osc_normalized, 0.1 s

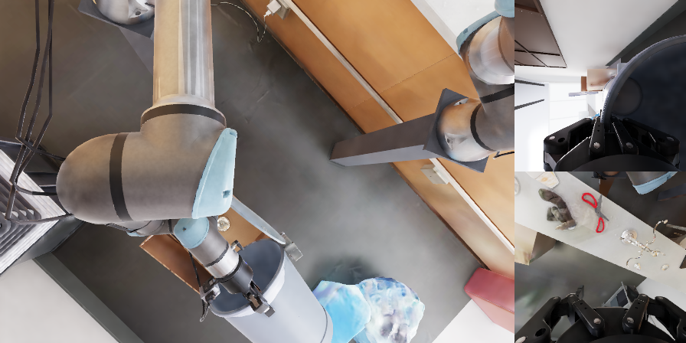R 373 -469 1226, 48 3 -88, -1 100 3, 88. L -583 -135 730, -48 -83 -30, 16 25 -96, 9. Camera -309 89 1525, 5 -10 -99, 34 -93 11

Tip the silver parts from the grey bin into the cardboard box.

[0.000, 0.000, 0.000, 0.000, 0.000, 0.000, -1.00, 0.160, -0.062, 0.063, 0.079, -0.050, -0.020, 0.99]
